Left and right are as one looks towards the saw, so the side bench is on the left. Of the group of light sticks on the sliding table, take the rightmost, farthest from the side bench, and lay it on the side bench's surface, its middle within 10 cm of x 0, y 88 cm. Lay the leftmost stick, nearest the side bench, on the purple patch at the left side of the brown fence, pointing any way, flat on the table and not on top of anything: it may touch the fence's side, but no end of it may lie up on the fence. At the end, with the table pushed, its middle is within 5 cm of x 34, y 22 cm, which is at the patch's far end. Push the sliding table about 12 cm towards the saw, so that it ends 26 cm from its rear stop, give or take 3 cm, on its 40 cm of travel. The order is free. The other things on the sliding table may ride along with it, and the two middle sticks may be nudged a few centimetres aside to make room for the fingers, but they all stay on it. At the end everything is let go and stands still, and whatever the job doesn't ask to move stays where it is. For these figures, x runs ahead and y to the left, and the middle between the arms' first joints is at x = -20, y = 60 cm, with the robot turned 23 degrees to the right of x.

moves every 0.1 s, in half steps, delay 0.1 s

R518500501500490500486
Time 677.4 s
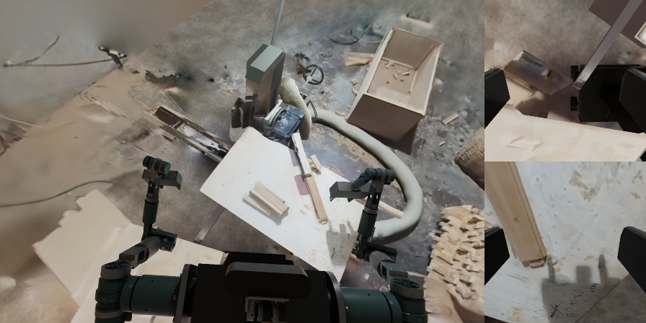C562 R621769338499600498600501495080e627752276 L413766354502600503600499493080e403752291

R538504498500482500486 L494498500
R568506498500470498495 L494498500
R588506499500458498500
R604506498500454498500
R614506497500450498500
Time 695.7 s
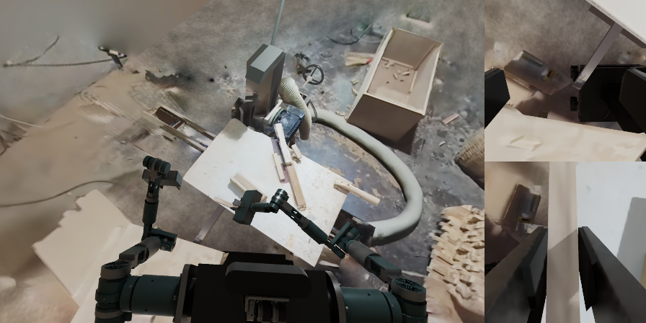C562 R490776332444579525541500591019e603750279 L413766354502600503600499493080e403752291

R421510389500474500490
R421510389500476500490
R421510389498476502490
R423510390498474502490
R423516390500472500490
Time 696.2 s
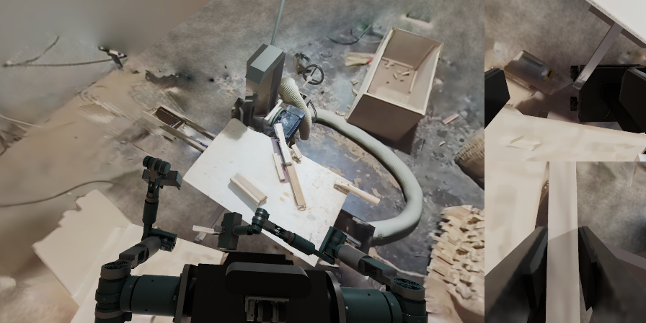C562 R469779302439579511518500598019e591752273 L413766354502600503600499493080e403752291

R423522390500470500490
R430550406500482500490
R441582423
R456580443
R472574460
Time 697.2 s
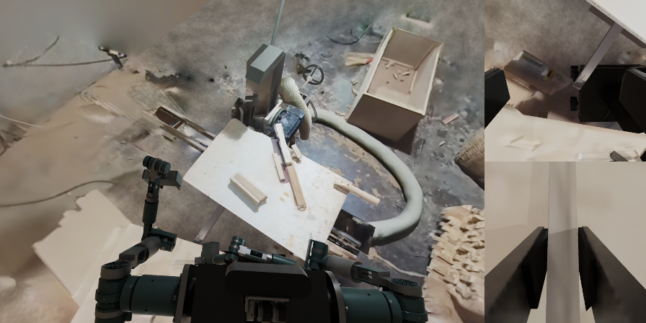C562 R446806271438579500500500600019e576752260 L413766354502600503600499493080e403752291

hold
hold
hold
R500498500500500500540
R500498500500500500540
R504476500500502500537
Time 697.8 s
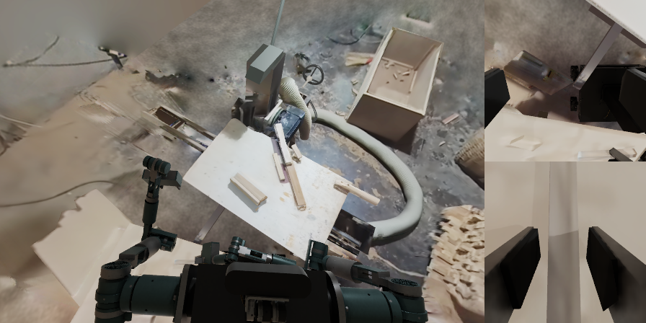C562 R445807271438579500500500600046e576752260 L413766354502600503600499493080e403752291

R506452502500502500512
R524432501
R544418501
R536438502
R524462503
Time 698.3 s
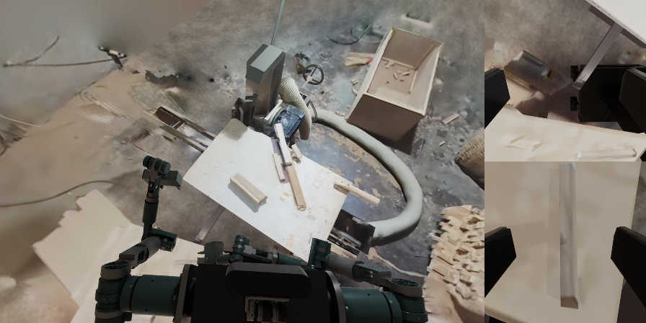C562 R451791270438579500500500600070e579753262 L413766354502600503600499493080e403752291

R512480501
R504496502
hold
hold
hold
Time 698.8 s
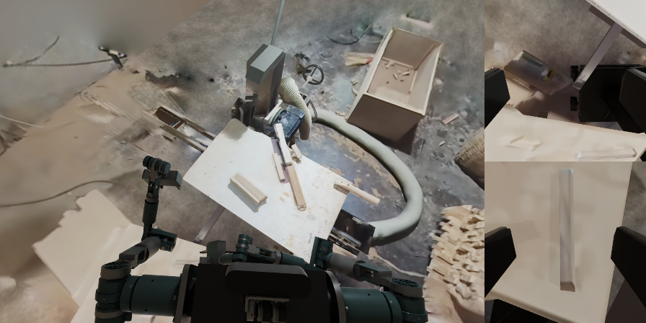C562 R454788270438579500500500600070e581753263 L413766354502600503600499493080e403752291

hold
hold
hold
hold
hold
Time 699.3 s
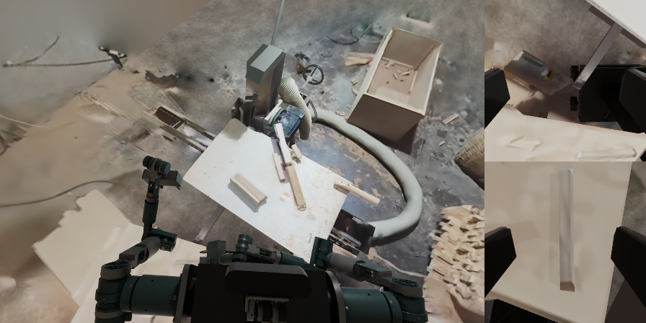C562 R454788270438579500500500600070e581753263 L413766354502600503600499493080e403752291

hold
hold
hold
hold
hold
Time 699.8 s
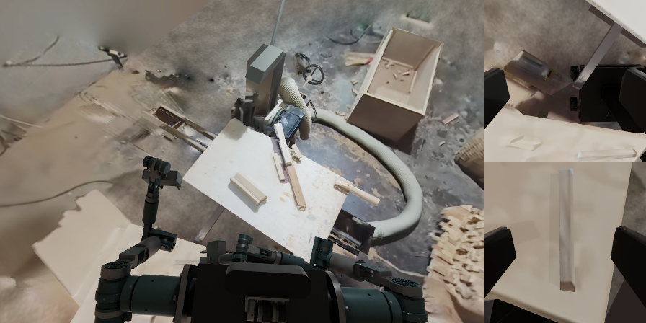C562 R454788270438579500500500600070e581753263 L413766354502600503600499493080e403752291

done
